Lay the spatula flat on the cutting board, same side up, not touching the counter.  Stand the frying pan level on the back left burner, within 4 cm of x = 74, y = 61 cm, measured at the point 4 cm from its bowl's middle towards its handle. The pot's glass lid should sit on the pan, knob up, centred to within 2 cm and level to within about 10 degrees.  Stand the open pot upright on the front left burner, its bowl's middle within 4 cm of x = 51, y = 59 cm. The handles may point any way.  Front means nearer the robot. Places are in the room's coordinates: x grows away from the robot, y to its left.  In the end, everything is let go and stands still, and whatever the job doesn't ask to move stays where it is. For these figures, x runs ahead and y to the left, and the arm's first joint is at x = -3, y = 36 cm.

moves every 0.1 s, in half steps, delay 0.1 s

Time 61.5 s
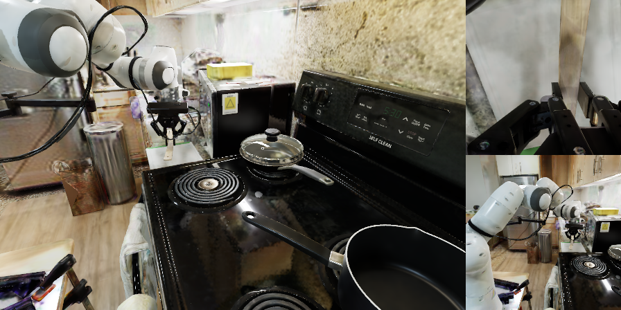C526 R439603484497600500401497485024e411503371

R527502505499500497525
R541510512500498496525
R553518520498498495523
R546534519498498495514
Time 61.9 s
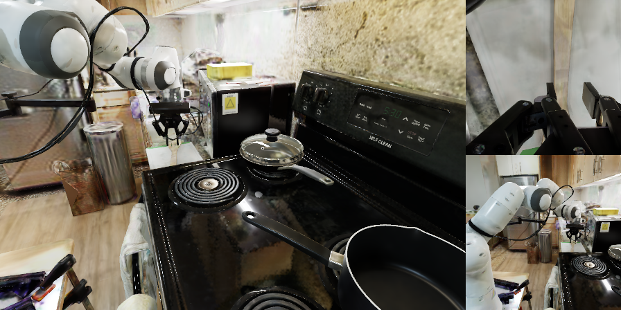C526 R442603484497600501401498485039e412505372

R537542516498498495505
R525536513
R520532510
R515526510499498493500
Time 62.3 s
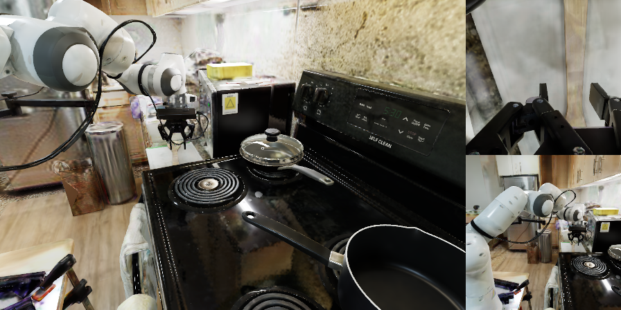C526 R445609486497600500401497484048e413510374

R514522507499498493500
R514514507499498493500
R516514508501498494460
R517514506502500492460
